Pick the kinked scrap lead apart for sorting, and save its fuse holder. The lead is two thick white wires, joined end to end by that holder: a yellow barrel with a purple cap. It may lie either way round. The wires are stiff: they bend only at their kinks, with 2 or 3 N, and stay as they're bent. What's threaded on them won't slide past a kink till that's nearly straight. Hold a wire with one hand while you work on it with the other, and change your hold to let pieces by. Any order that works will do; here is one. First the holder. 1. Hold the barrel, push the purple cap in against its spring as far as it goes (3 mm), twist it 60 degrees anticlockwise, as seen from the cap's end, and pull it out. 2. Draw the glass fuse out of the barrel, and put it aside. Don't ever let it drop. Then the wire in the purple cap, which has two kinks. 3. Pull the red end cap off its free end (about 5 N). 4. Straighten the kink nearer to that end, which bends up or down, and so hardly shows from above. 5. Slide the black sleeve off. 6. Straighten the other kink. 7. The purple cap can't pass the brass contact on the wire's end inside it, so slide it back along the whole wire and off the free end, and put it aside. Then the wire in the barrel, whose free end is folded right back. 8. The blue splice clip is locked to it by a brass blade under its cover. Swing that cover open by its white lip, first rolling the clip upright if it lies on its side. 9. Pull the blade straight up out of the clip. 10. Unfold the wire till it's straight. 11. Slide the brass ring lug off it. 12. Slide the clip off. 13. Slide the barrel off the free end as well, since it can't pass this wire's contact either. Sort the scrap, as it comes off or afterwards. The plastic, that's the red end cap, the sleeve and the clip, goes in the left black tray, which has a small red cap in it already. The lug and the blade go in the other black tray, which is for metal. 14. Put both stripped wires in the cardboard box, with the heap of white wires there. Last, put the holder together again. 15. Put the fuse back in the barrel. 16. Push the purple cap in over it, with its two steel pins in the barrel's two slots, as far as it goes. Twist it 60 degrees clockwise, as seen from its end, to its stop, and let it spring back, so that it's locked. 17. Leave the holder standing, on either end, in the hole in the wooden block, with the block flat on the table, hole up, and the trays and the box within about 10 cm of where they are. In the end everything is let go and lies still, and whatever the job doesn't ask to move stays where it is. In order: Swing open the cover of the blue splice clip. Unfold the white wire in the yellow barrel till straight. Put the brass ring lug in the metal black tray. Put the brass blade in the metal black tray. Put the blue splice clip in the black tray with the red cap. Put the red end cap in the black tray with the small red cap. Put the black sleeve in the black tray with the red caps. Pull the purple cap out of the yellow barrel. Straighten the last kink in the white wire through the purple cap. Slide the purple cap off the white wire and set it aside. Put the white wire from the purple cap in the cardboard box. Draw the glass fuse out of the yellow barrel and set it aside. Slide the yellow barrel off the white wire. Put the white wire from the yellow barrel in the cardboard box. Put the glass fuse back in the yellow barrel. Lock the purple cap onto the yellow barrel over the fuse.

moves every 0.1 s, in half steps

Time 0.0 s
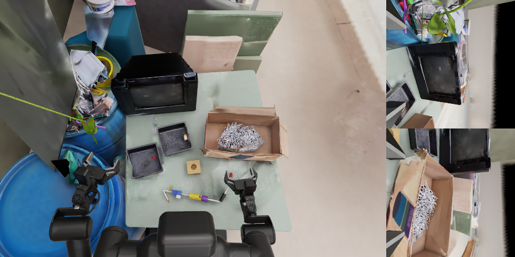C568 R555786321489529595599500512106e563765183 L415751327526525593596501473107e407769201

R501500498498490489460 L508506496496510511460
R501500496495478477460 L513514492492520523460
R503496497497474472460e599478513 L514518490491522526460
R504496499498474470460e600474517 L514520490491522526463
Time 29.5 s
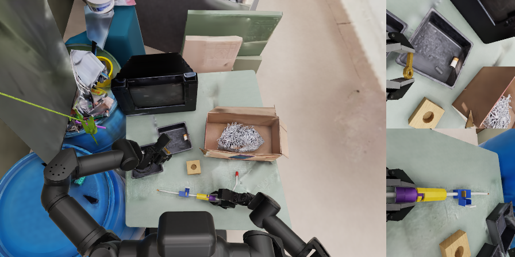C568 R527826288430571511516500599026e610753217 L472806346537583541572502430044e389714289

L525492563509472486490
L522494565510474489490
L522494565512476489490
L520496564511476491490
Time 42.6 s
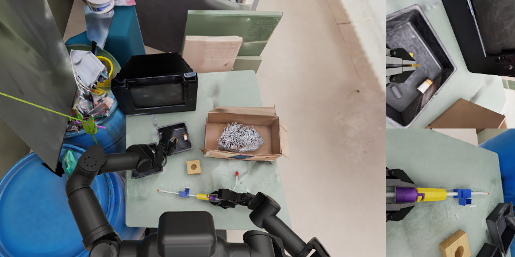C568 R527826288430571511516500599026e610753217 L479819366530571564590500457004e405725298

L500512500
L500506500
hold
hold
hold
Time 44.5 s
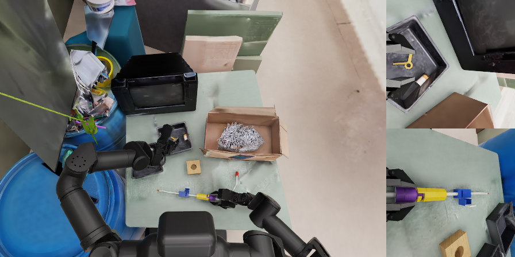C568 R527826288430571511516500599026e610753217 L479805361530573561590500456041e400716296

L518482436487510506500
L519496432487510506500
L516504429487512508500
L515506427489516509500
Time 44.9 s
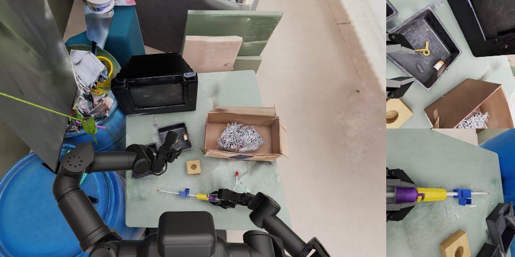C568 R527826288430571511516500599026e610753217 L482804348530580552586501449041e399712296

L512506428490522509500
L510510427490526511500
L508510429490532511500
L509510429492536512500
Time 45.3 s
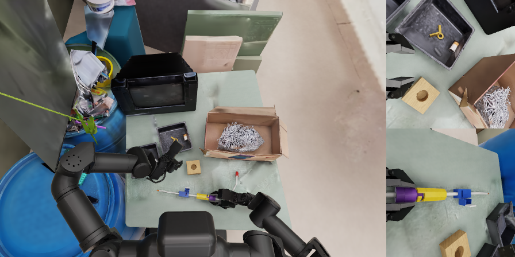C568 R527826288430571511516500599026e610753217 L484806333533586539574503433041e399709297

L505510436494536513500
L506510439494538511500e507490504
L502510444494538511500e507492504
L504510444495538509500
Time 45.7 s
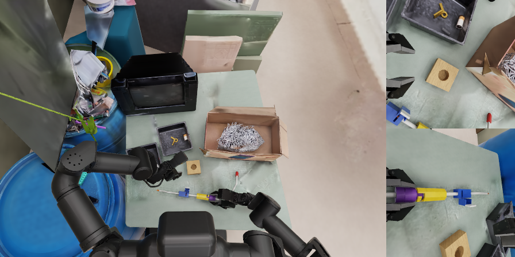C568 R527826288430571511516500599026e610753217 L485809321535590526553504415041e401706297

L505510449495538509500
L501512448494538511500
L500510449497540509500
L499510447497540509500
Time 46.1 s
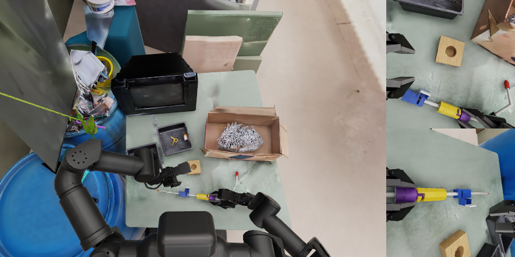C568 R527826288430571511516500599026e610753217 L485811311534593513527504404041e405703299

L499512449496538511500
L500512449496538511500
L500516449497538509500
L501518448495538509500
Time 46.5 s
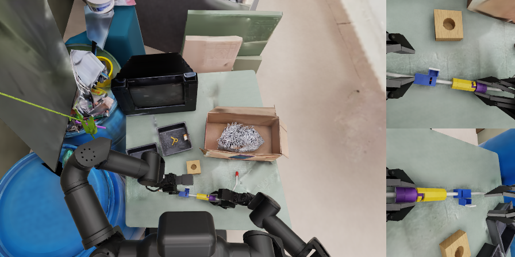C568 R527826288430571511516500599026e610753217 L485814301530595502500502400041e411701302

L505532455495530509500
L510540470498522506500
L508540475499516504500
L505522485497508501500
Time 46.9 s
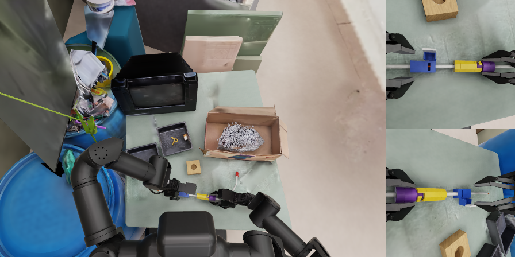C568 R527826288430571511516500599026e610753217 L487820295526596497485501401041e417704305

L504518493
L507522498
L506524496
L505518498
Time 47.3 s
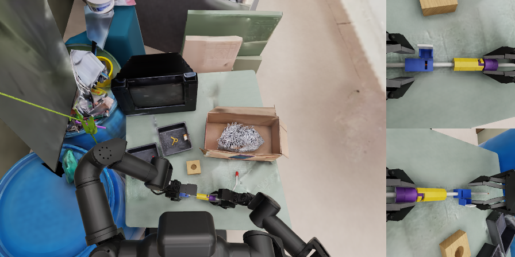C568 R527826288430571511516500599026e610753217 L488824295526596496485500401041e419707305

L505516498
L507514498
L505514498e500522500
L504514499e498522499
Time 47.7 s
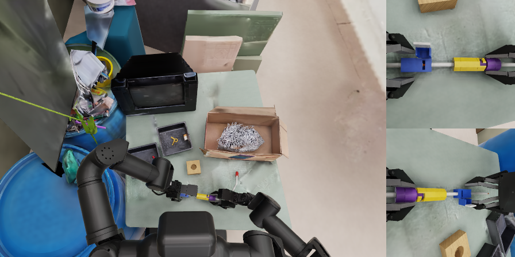C568 R527826288430571511516500599026e610753217 L489827294526597496484500401041e420710306

L507510498
L504504499
hold
hold
hold
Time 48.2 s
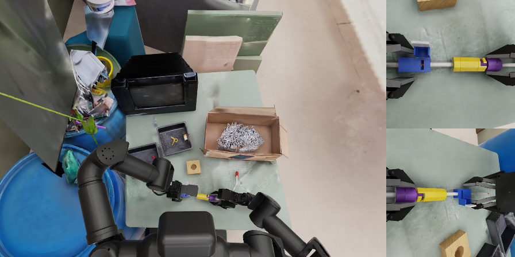C568 R527826288430571511516500599026e610753217 L489828294526596496485500401041e420711306

L504500499500500500460
L504500499500502500460
L504500501500502500471
L502500501500500500476
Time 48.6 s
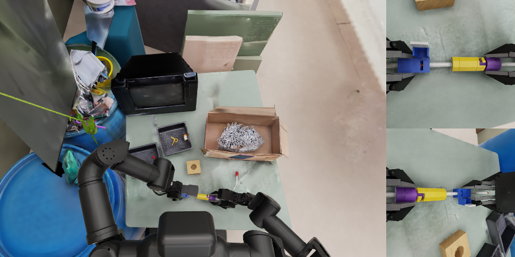C568 R527826288430571511516500599026e610753217 L490828294526596496484500401024e420711305

L473500505500500500476
L444498508500500500476
L425498508
L428498507
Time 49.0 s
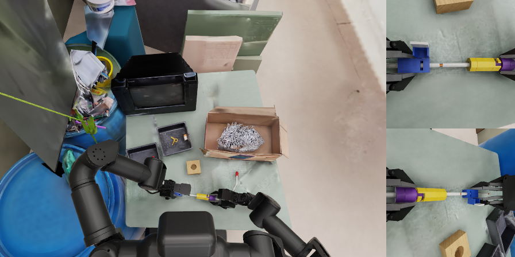C568 R527826288430571511516500599026e610753217 L479827296526596496484500401024e412709303

L427498509
L427500509
L429500510
L429500510
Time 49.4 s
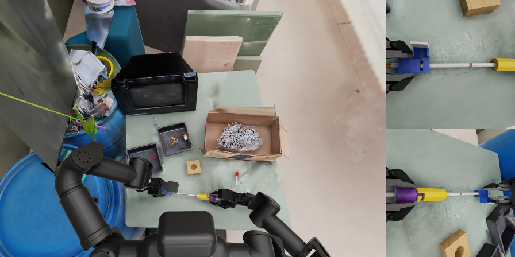C568 R527826288430571511516500599026e610753217 L465827299526596496483500401024e401705298

L428500511e443492463
L428500511e443492462
L429500510
L430498512
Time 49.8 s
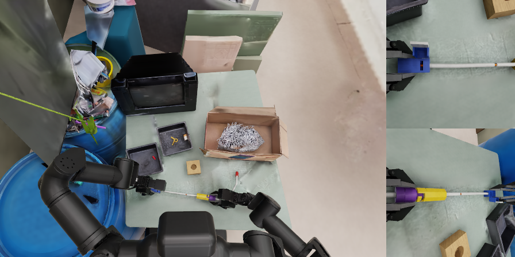C568 R527826288430571511516500599026e610753217 L452827301526596495483500401024e391703291

L454500510
L470478507
L473456505
L481440506
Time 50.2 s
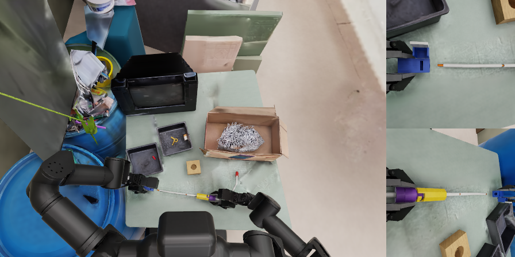C568 R527826288430571511516500599026e610753217 L445822302526597495484500401024e386698285

L493432502
L500456500
L499484502e489496488
L497500497e494506494
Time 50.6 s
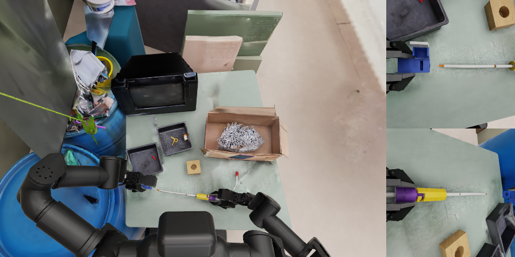C568 R527826288430571511516500599026e610753217 L444815303526597496484500401024e383693281

hold
hold
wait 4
R500500500500500500514 L490492524508494507490
R500500500500500500513 L478486552517488512490
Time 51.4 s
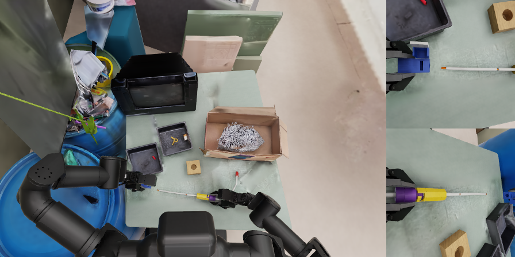C568 R527826288430571511516500599030e611752217 L442814305523597500487503401024e383693281

R516476497500500500511 L477478566521486512490
R532454494 L478478564521486513490
R546446503505492498500 L477480566521484513490
R544450509508484494500 L477480566521486513490
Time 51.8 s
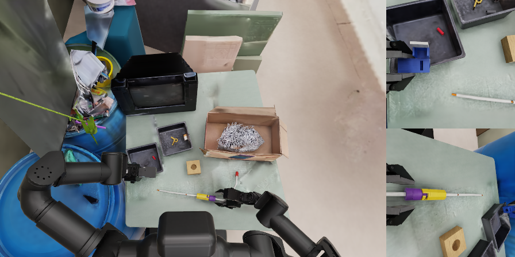C568 R533818288430571510513499599037e615745218 L437810318512598516497517401024e385691282

R540460520510474489500 L475488567521484513490
R531470526513468487500 L475494566521484513490e511512517
R528478535515468486500 L481522550516488510490e512530521
R526484534513468486500 L488544536511492506490
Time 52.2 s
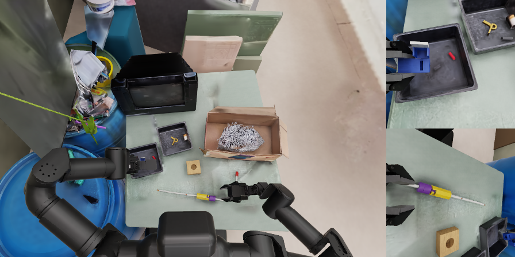C568 R539812293436577501490490599037e619740224 L433811330503595530505530405024e387694285

R524484536513468487500 L493564514503496503490
R523486538513468487500 L499570504
R521488537515468488500 L499544497
R521488537515468488500 L498514499
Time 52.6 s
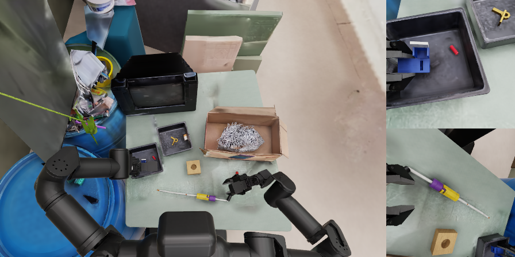C568 R544810299444583494465483592037e618742232 L432821331502595530506530405024e390701289

R523492538513468487500 L501500504
R523494538513468487500 L501498504
R521496537515468488500 L501498504
R524498536515468488500 L501500504
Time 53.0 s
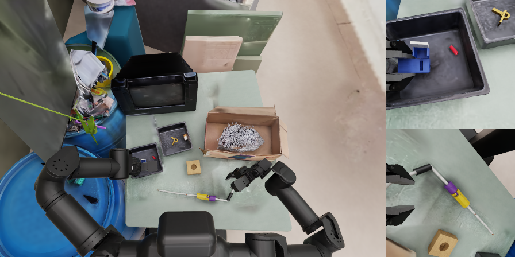C568 R549809306454588489442479579037e615745239 L432821331502595531505530405024e390701289

R526502534513468487500 L501500504
R528504535513468486500
R528508535513468487500
R531512534513466487500
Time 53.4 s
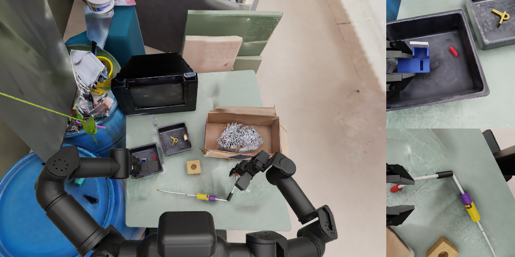C568 R555810312466593488423479560037e612748247 L432821331502595531505531405024e390701289

R529514531513470487500
R524512527510476491500
R520510522507480492500
R511506512504490495500
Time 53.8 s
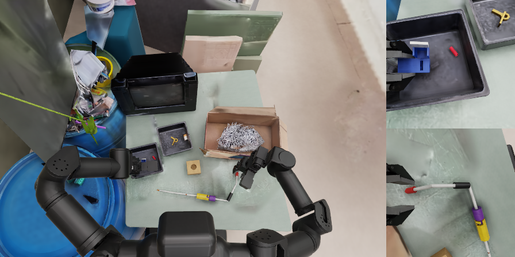C568 R560813317474596489413481545037e609748253 L432821331502595531505531405024e390701290

R508506509503492497500
R511508510504490495500
R509506510503490497500
R508504509503490497500
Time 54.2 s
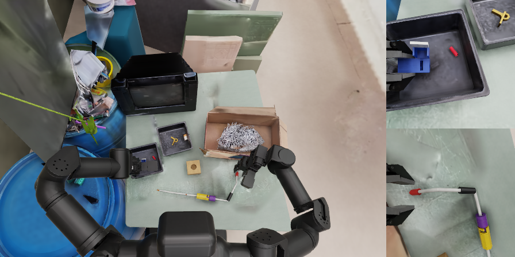C568 R562814318477597490409483539037e608748256 L432821331502595531505531405024e390701290

R508506509503492497500
R508506509503492497500
R508506507503492497500
R504504506501494498500
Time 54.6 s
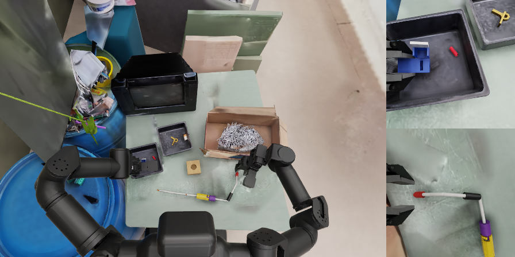C568 R564815320480598491407484533037e608748257 L432821331502595531505531405024e390701290

hold
hold
hold
hold
L500500500500500500518
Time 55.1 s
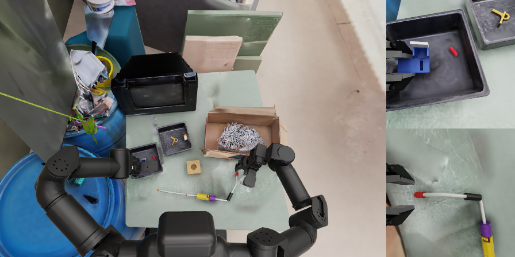C568 R564815320480598491407484532037e607749258 L432821331502595531505531405025e390701290

L500500500500500500518
L500500500500500500516
L500500500500500500505
hold
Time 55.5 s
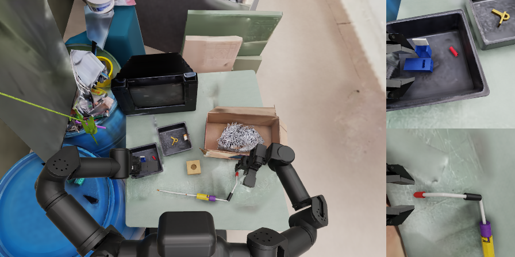C568 R564815320480598491407484532037e607749258 L432821331502595531505531405041e390700289

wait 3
L498470493
L499442485
L503430480
L508434477499500497500
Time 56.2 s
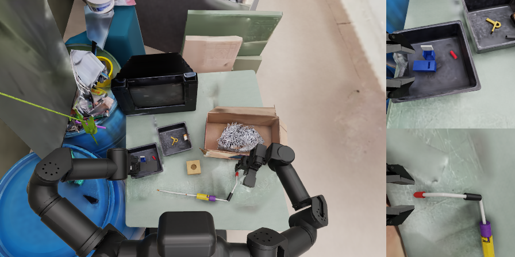C568 R564815320480598491407484532037e607749258 L433811329502595531505531405041e387695286

L531456472496504492500
L550476466494506487500
L563494464491508484500
L566502468491508482500
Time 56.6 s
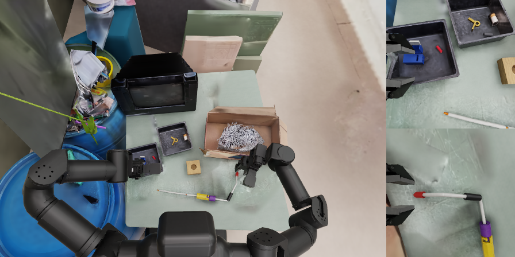C568 R564815320480598491407484532037e607749258 L443806323512596527504527404041e386693284

L566510468491508482500
L567510466491508484500
L567510466491508484500
L567508466491508482500e505528510
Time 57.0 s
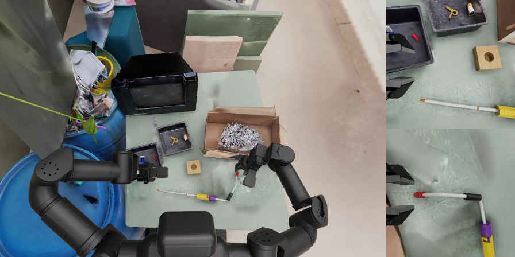C568 R564815320480598491407484532037e607749258 L457808317525595521502521402041e388696287

L565510465491508482500e505530510
L567510464491508482500
L567510466491508484500
L565508470491506484500
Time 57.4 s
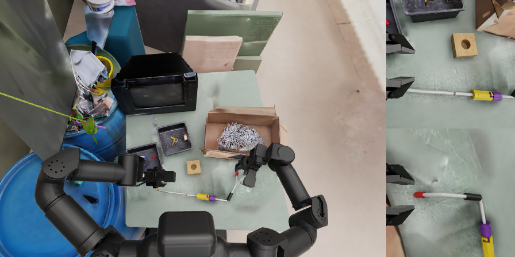C568 R564815320480598491407484532037e607749258 L471810310538592513498515401041e390701290

L565508470493506485500
L565510470493508485500
L566510468491508482500
L564510469491508482500
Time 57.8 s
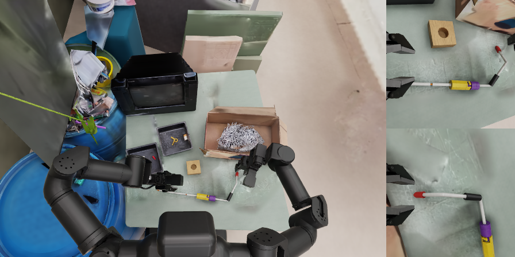C568 R564815320480598491407484532037e607749258 L484811305549587507495510401041e395706294

L562510466491508484500
L564510467491508484500
L566510468491508484500
L564510469493508485500
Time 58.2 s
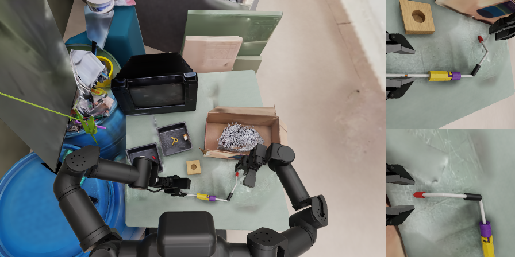C568 R564815320480598491407484532037e607749258 L498813299559581499491505401041e400713297

L538506481495506490500e511530504
L532506481494504492500e508528501
L537506483495504490500
L541506480495504490500
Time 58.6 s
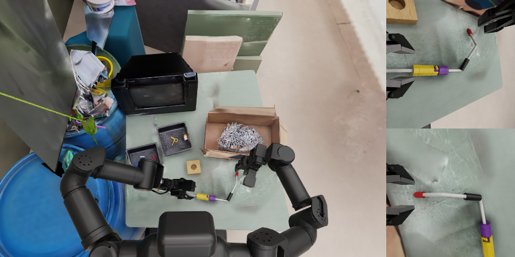C568 R564815320480598491407484532037e607749258 L506814295565576494487503401041e403718298

L521504488498502495500
L517502489498502495500
L520502490498502495500
L520504490498504495500
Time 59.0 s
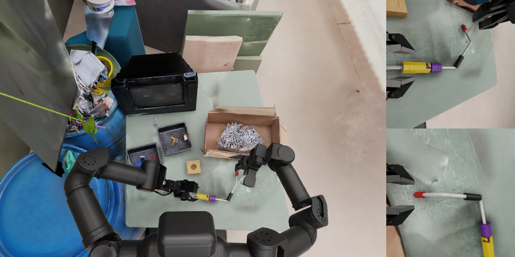C568 R564815320480598491407484532037e607749258 L510814293568573492486502401041e405721299

L515502493
L511502493499502497500
L513502494
L513502494497502497500
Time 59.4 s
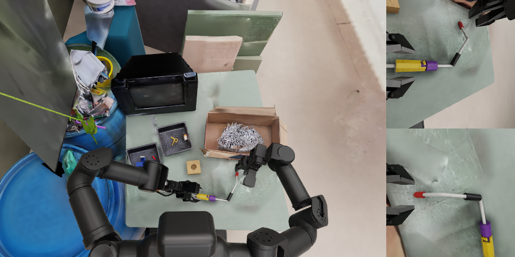C568 R564815320480598491407484532037e607749258 L513815292569572490485501401041e407723299

L513502494
L508502494
L505500498
L500500500
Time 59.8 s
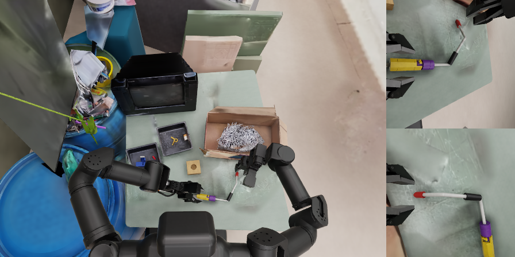C568 R564815320480598491407484532037e607749258 L515815291570571489484500401041e408724300

hold
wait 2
R495518496 L507524498
R492534493 L516544497
R492528493499498502500 L513536494
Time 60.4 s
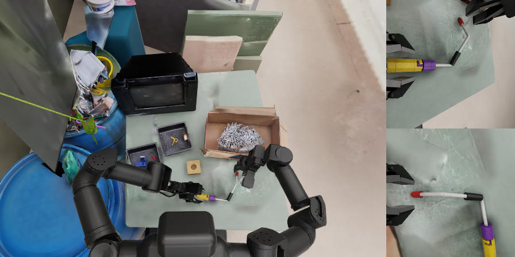C568 R562819319480598491407484532037e606750258 L516820291569571489484500401041e410727300

R496524494 L505530498
R496524499 L502532501
R495524496 L499534497
R495518496 L498526495
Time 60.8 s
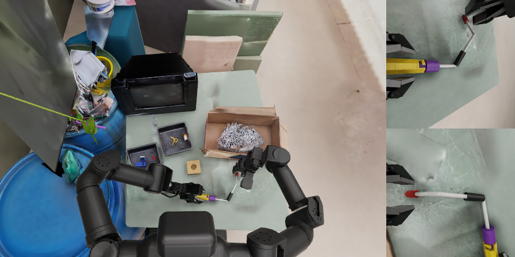C568 R562823319480597491407484532037e605752258 L517825291570571489485500401041e412731299

R497516497 L499514496
R497516497 L499506496
R497516497
R499514497
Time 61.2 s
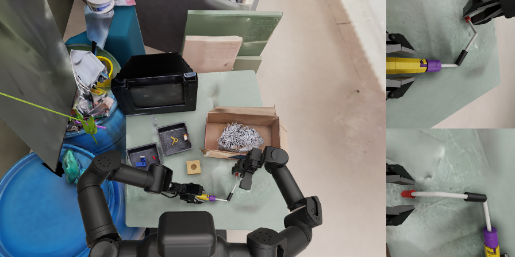C568 R561826319480597491407484532037e604753258 L517826291570571489484500401041e413732299

R499514497
R497514497
R497512497
R499506497
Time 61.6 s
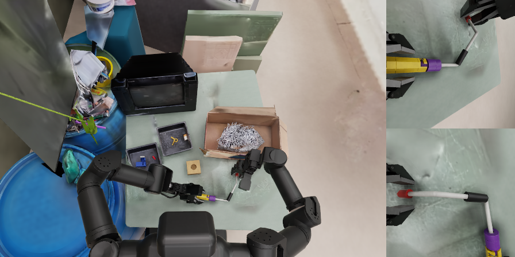C568 R561828319480597491407484532037e603753258 L517826291570571489484500401041e413732299

hold
hold
hold
R501502498502500501463 L500500500501500498460
R501502498502500501463 L502500501499500497460
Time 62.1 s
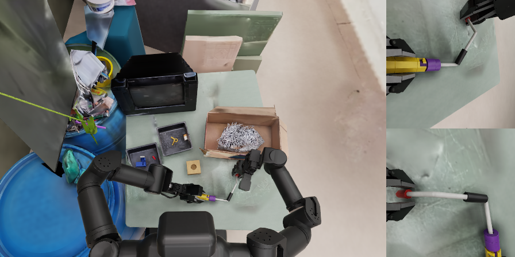C568 R560828318479597491407483531020e603753258 L517826290570570489484500401028e413732299

R503500499500500500475 L499500502498500499471
R502500501500500500485 L499500502500500500474
R503492499513512500485 L487496495500492500474
R501484498523522500485 L474494489500486500474
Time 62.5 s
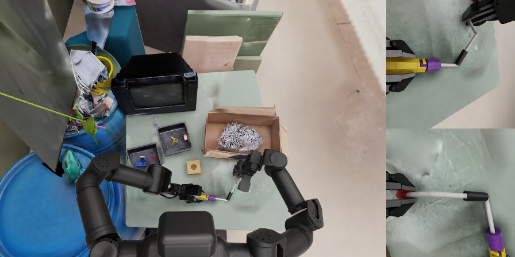C568 R560827319479598498409481536015e606753254 L516826291571570492488501401026e411732298

R502478488528526499490 L469490479498486499490
R504478489528526499490 L469490473498486499490
R505480485526526498490 L471490473498486499490
R505480485527528496490 L471490473497486501490
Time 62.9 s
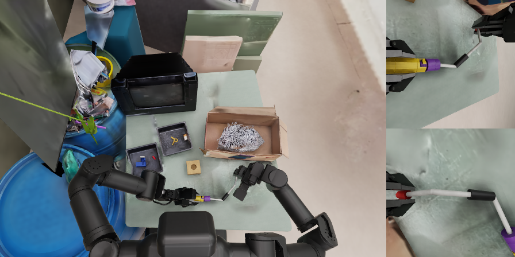C568 R560823317481596522417473549015e613750238 L509824288571570501499502400026e403731295

R502482482525528496490 L471490473497484501490
R501484479524528498490 L471490473498484499490
R499484478522530497490 L469490473496486499490
R500484477522530497490 L469490473496486499490
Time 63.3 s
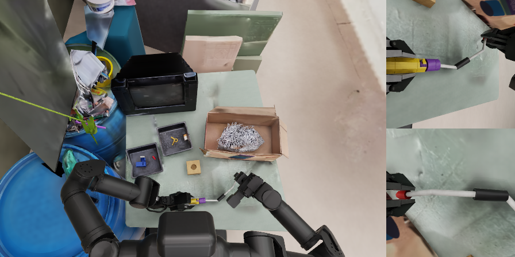C568 R561819314491591541428465560015e614748225 L503822284570571509511501401026e397731291

R498486476522530499490 L470490475498484499490
R496488473520532498490 L471490473498484499490
R495488473518534498490e459538435 L470492475498484499490
R491490471517534500490 L469492474498484499490
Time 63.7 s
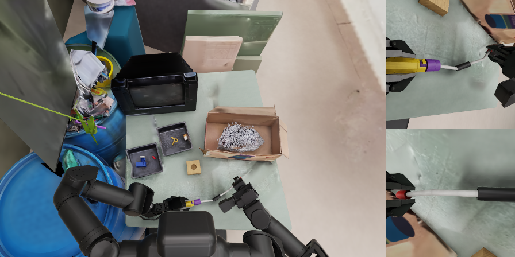C568 R560816310504584555442457569015e608753213 L497820281569571518523502403026e391732286

R490494469517536500490 L469492474498484499490
R490494469516536497490 L470492475496484499490
R486496468515536499490 L469492474496484499490
R486496468515536499490 L469492474498484499490
